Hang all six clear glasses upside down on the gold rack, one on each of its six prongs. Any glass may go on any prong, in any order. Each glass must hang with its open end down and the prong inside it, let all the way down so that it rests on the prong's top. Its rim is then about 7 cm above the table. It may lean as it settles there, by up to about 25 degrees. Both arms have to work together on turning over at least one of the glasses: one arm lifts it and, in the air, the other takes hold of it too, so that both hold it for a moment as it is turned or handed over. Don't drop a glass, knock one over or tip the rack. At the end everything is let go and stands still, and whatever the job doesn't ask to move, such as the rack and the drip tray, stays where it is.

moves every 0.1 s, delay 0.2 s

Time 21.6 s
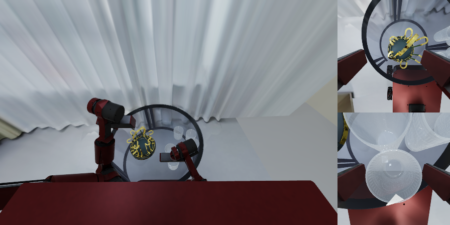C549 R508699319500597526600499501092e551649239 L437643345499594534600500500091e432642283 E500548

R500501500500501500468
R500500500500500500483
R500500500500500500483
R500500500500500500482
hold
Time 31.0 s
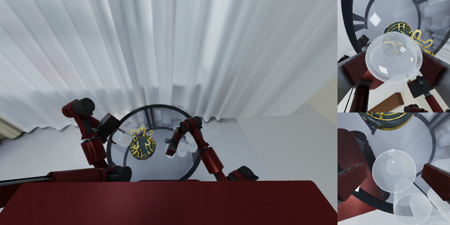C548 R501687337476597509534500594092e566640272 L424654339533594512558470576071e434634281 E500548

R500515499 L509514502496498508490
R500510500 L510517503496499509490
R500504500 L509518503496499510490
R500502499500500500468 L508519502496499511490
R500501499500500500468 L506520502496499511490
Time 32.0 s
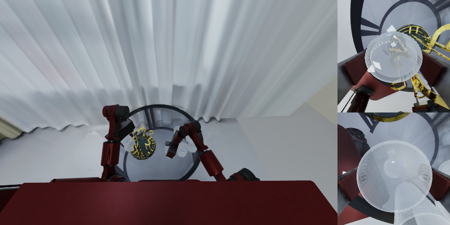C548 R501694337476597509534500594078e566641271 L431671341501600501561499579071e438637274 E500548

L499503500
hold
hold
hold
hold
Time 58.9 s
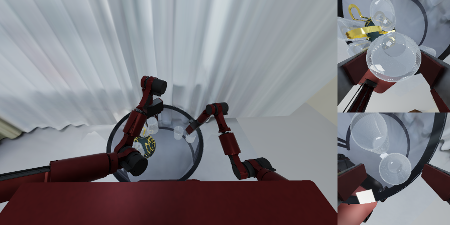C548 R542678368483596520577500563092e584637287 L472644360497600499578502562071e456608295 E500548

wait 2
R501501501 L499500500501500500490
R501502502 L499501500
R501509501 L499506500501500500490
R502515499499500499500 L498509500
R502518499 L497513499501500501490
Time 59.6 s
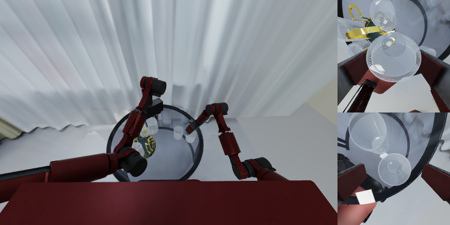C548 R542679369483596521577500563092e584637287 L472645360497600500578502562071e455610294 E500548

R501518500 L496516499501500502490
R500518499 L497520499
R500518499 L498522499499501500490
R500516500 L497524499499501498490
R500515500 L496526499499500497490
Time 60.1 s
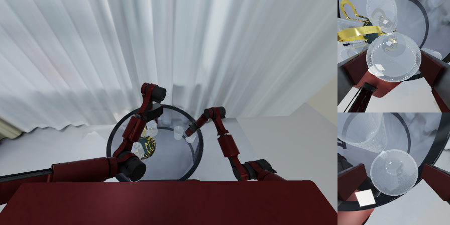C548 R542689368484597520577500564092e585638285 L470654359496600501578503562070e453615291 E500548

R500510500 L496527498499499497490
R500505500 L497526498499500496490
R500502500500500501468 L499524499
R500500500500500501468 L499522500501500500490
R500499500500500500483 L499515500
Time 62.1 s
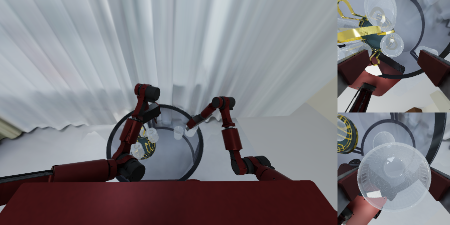C548 R537663365463592514579524556078e582634288 L469648359509600504580491560081e453618289 E500548

R470468483489511532490 L511487488511511467500
R470467483489511532490 L512484487511512465500
R470466482489511531490 L512483487511512465500
R470468482489511530490 L511483487512512466500
R470466483489511532490 L510482487512512465500
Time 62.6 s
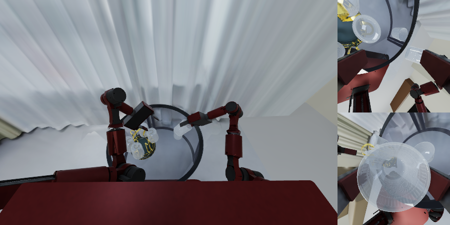C548 R521646356420559511559575530078e571637278 L476638353566574514566434535089e451624281 E500548

R471466483489511532490 L510482487511512465500
R474470485489511530490 L509483488511511466500
R476473486490510528490 L508484488510511467500
R483480490493507520490 L505488491507508475500
R489487494495504513490 L502491495505505483500
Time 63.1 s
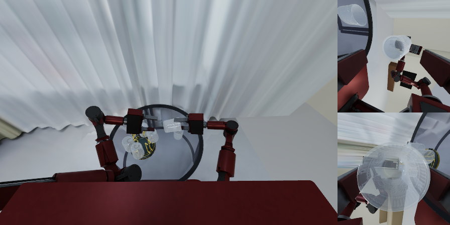C548 R507630348403511522512599505078e555638262 L482629346599516504515401506089e447630276 E500548

R495493498498502506490 L501495498503503491500
R498497499 L500498499501501497500
hold
hold
hold
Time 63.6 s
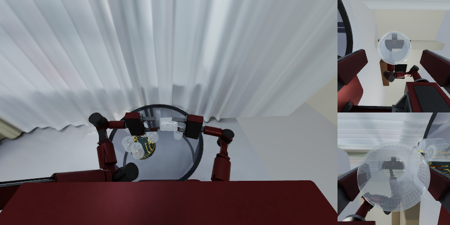C548 R504627346403501525501600500078e548636255 L483627344600500500500400501089e444631275 E500548

hold
L506500500
L512500500
L518500501500500501500
L522500501
L519499500
L514499500
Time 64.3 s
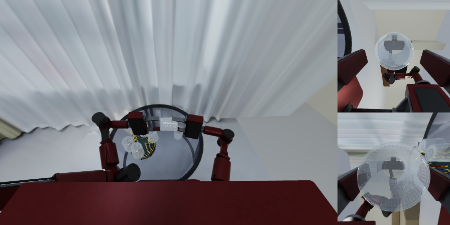C548 R504627346403501526501600500078e548636255 L489627345600501500501400501089e447630274 E500548

L506500500500500500466
L501500500500500500466
L500500500500500500485
L500500500500500500485
L500500500500500500485
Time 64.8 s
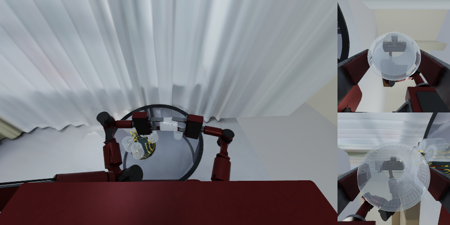C548 R504627346403501526501600500078e548636255 L492627345600501500501400501071e450629273 E500548

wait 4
R500500500500500501514
R500500500500500501514
R500500500500500500505
hold
hold
hold
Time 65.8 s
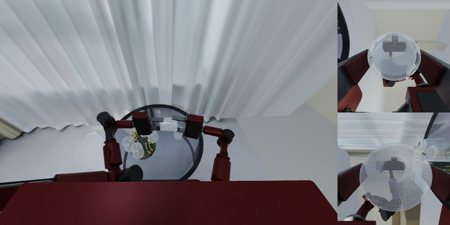C548 R504627346403500526500600500092e549636255 L492627345600501500501400501071e450629273 E500548

R506500500
R513499500
R522500500 L498499500500500501490
R527500500 L496499501500501502490
R522505503501501495500 L484502505501502511490
R516510506502501490500 L473503508502502520490
R509520511504501482500 L461503512505503529490
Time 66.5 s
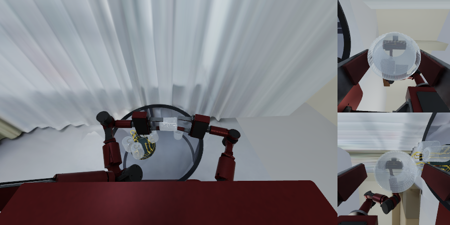C548 R515628347404502527503600501092e554638258 L489628345600508499508400501071e446629277 E500548

R502528516505501475500 L454506513505504535490
R501534521506501470500 L450505515506504538490
R502538523507501469500 L450505515505505539490
R502540525508502468500 L448504516506505540490
R502539524508502468500 L448503515506504538490
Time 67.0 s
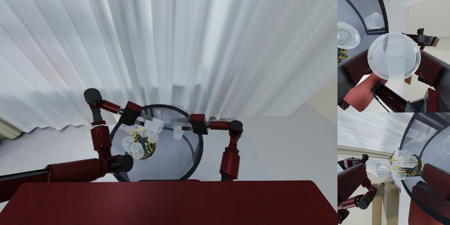C548 R517643356415543530547588509092e560640263 L466631352575566495566425490071e432625293 E500548

R502539524507501467500 L448503515505504538490
R502539524507501467500 L449503515505504539490
R502538525508502467500 L458506513505504533490
R502538524508502467500 L466510510504503527490e475495510
R501533521507501471500 L480515505502502516490e481502502
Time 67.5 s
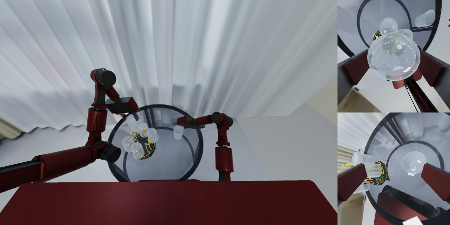C548 R518665369455579541589542517092e562639268 L440634359515599499596485478071e417618307 E500548

R501527518506501474500 L491519502501501507490
R501518512504501482500 L497518500
R500510507502500489500 L498516499
R499503503501500495500 L499509500
R501500502 L500502500
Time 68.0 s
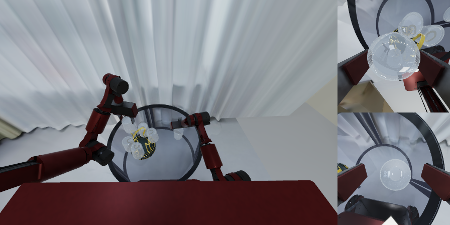C548 R519678377490587549599502517092e559637272 L434642360500600500597500476071e411619307 E500548

R500500500
hold
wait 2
R499501501 L500501501
R499503501 L500502503
R500510500500499499500 L501504503
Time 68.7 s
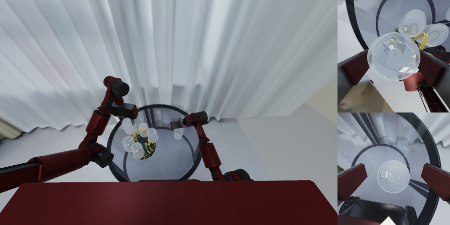C548 R519678377491586550599501517092e559636273 L434643360500600500597500476071e410621306 E500548

R501516499 L501507503501500500490
R501518499 L500512501
R500519499 L499516499
R499518499 L499519499502500500490
R500518499 L499521500
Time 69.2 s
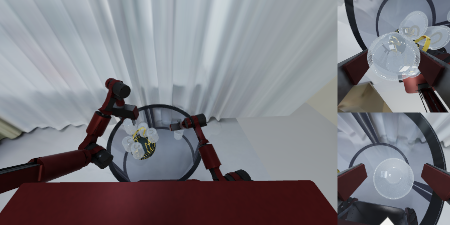C548 R518685378491586550598500518092e560637272 L435648361500600501597501476071e409623304 E500548

R501517499 L499524499502500501490
R501516499 L499525499503500501490
R500510500 L498527499
R500505500 L498528500
R500501500499500500468 L499525500498500500490
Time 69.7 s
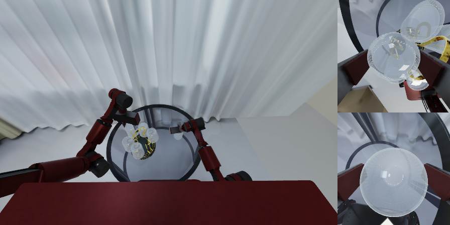C548 R518693377491586550598500518092e561638271 L434661361499600506597502476071e407629299 E500548

R500500499499500500468 L499522500496500499490
R500500500500500500483 L500514501496500499490
R499500500500500500483 L500508502497500499490
R500500500500500500483 L500503502
hold
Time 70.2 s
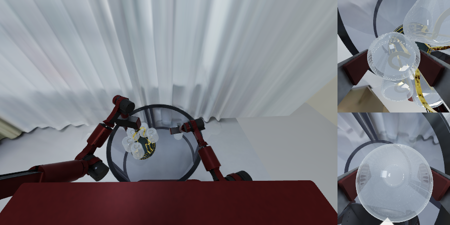C548 R518694377491587549598500518078e561638271 L434671362500600501597500476071e405631296 E500548

hold
hold
R499487500 L500500500500500500514
R500474500 L500499500500500500510
R500457500 L500487500
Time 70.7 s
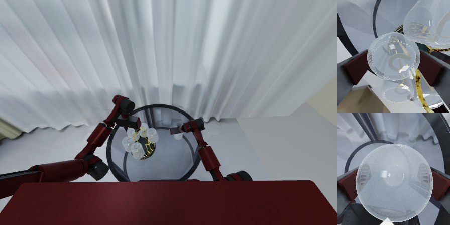C548 R519693376492587548598500517078e560638272 L434671362500600500597500476080e405630297 E500548

R499445500 L500475500
R497450497500501506490 L501458500
R496456495500501511490 L501445500
R494466488498502520490 L508450499499499492500
R491472483498503527490 L515460496498498486500
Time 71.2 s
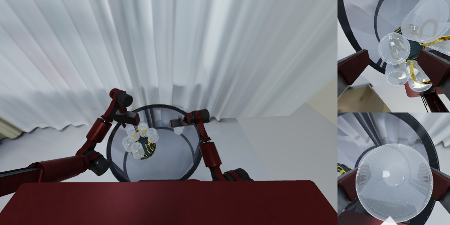C548 R518668376485586549598507516078e558636272 L434655362500600500597500476081e408627301 E500548

R490471479497503531490 L527473490497497475509
R489467476497503534490 L537482486496496466509
R489466475497503535490 L542485483495495463500
R488466475497503535490 L545484482495495462500
R488465475497503535490 L545483482495495461500
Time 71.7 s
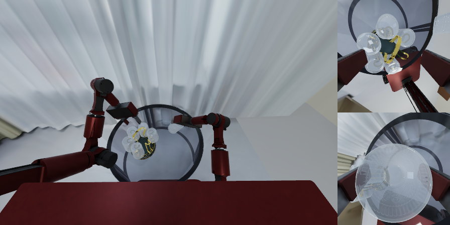C548 R512652364442567546578562510078e556639261 L449641356548588496586452483090e417626299 E500548

R489465475497503534490 L544483482495496461500
R490468476497503533490 L543483483495496462500
R490468476497503534490 L543483483494495462500
R491471480497503530490 L538485484494496465500
R492476484497502525490 L532486486495497468500
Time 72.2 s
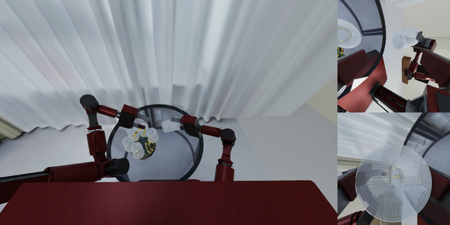C548 R506633352415521548526596504078e549639245 L473631347594533497533406495090e432632284 E500548

R496487490498501515490 L519491491497498480500
R498493495499501508490 L510496495498498490500
R499497498500501503490 L504498498500499496500
hold
hold
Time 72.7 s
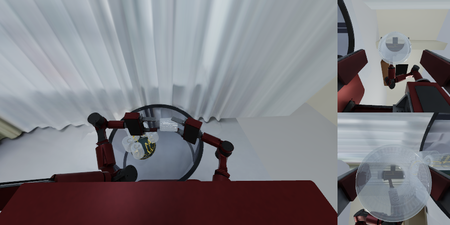C548 R504627347413501550501600500078e542636237 L482627343600501500501400500090e442633274 E500548

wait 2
L506500501
L511500501
L517500500
L522499501
L519499500
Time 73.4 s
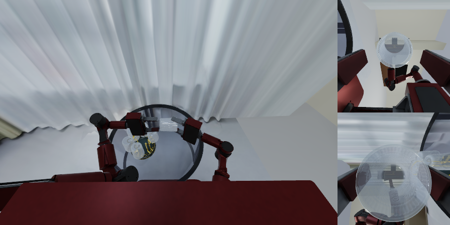C548 R504627347414501550501600500078e542635236 L486627344600501500501400500090e444633273 E500548

L513500500
L507500500500500501465
L502499500500500501465
L500500500500500500485
L500500500500500500485
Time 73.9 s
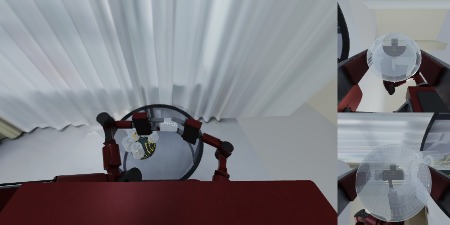C548 R504627347414501550501600500078e542635236 L493627344600501500501400501071e448631272 E500548

L500500500500500500485
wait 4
R500500500500500500515
R500500500500500500515
R500500500500500500505
hold
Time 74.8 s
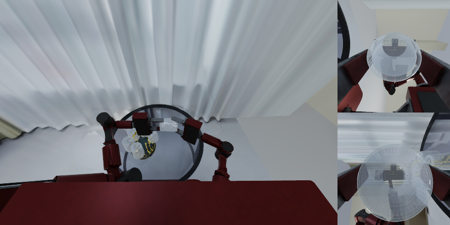C548 R504627347414501550501600500092e542636236 L493627344600501500501400501071e448631272 E500548

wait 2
R506499500
R511499500
R528500501 L499500500
R544500501 L498500499500500502490
R552500501 L493503498503503511490
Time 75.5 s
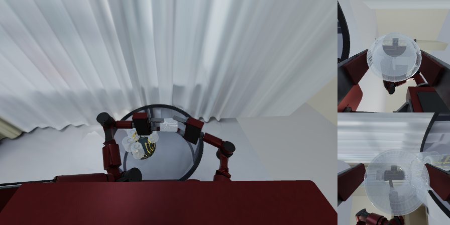C548 R510627347414500550500600500092e546638238 L493627344600501500501400501071e447631273 E500548

R551500500 L489505498505505518490
R551500500 L484507498507507527490
R550500500 L480509497509509534490
R534500501 L478508497510510536490
R519500501 L477508497510510537490
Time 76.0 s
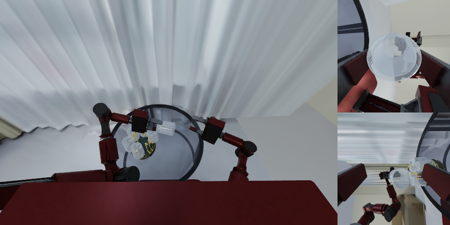C548 R537627347414500551500600500092e559644244 L486631342591540492539409489071e443630280 E500548

R507500500 L477508497510510537490
L478508497510510536490
L476508498511509537490
L476508498510509537490
L480509498509509533490
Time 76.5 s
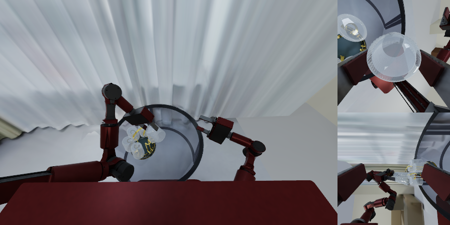C548 R542627347414501551501600500092e565646246 L474635340543590491583457464071e436625292 E500548

L484509498508508528490
L489510499505505518490
L494510500502502508490
L497509500501500503490
L499508500
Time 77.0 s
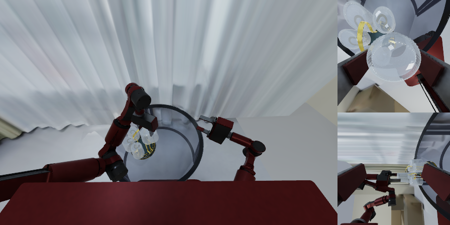C548 R542627347414501551501600500092e565646246 L466640339501600500587499451071e433623298 E500548

L499504500e493501502
Le494499504
hold
hold
hold
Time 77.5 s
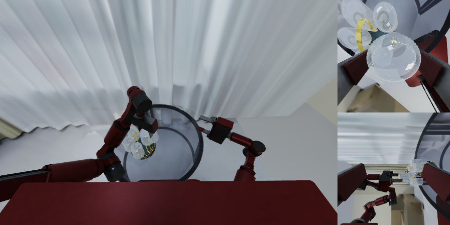C548 R542627347414501551501600500092e565646246 L466643339500600500587500451071e430625297 E500548

hold
L501502500
L501504499
L500508499
L500511499
L500513499
L500515499
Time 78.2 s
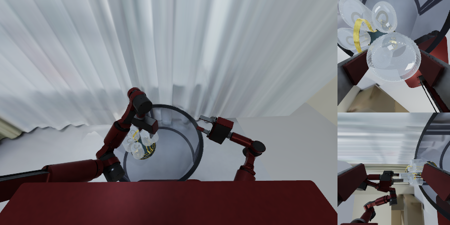C548 R542627347414501551501600500092e565646246 L466646339501600500587499451071e429626296 E500548

L499519499
L499522500
L499525500
L500526499500500498490
L500526499
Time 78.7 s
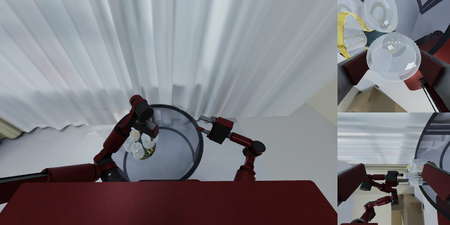C548 R542627347414501551501600500092e565646246 L466656339501600500588499452071e426630293 E500548

L500527499
L500524499
L500522499500501501490
L500516499500500502490
L500511499499500503490
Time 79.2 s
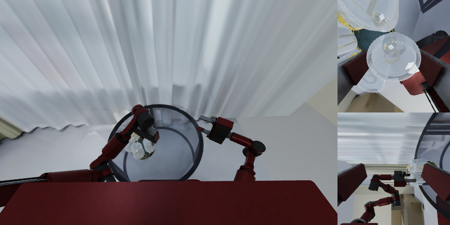C548 R542627347414501551501600500092e565646246 L467669339502600500587498451071e422635288 E500548

L500505499
hold
hold
hold
L500500500501500500514
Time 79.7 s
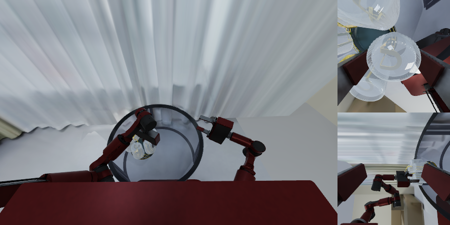C548 R542627347414501551501600500092e565646246 L466673338499600499587500451071e421636287 E500548

L500500500500500500510
hold
hold
hold
hold
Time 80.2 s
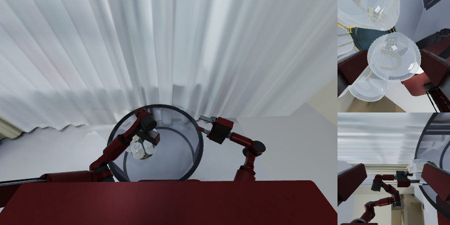C548 R542627347414501551501600500092e565646246 L466673338499600500587501451081e422635288 E500548

hold
L500492500
L500485500
L500470501
L500457500
L497449501
L494446501
L487453501
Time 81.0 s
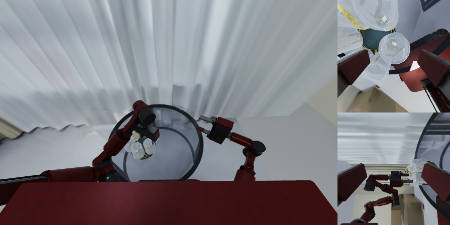C548 R542627347414501551501600500092e565646246 L466655338499600499587501451081e425630293 E500548

L482462501
L479473501501500499511
L479480500501500499512
L484487500
L490491501
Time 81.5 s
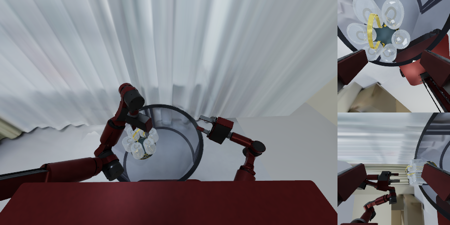C548 R542627347414501551501600500092e565646246 L457637338500600500587500451092e428624299 E500548

L495496500
hold
hold
hold
hold
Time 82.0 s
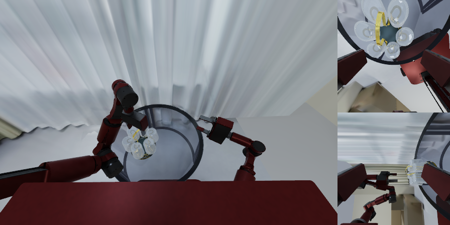C548 R542627347414501551501600500092e565646246 L454635338500600500587500451092e426623300 E500548

hold
hold
hold
hold
hold
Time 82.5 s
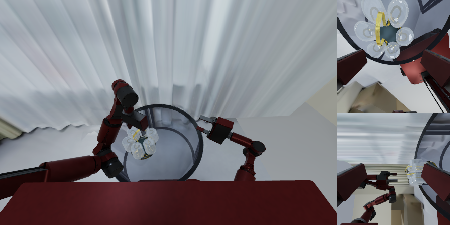C548 R542627347414501551501600500092e565646246 L454635338500600500587500451092e426623300 E500548

hold
hold
hold
hold
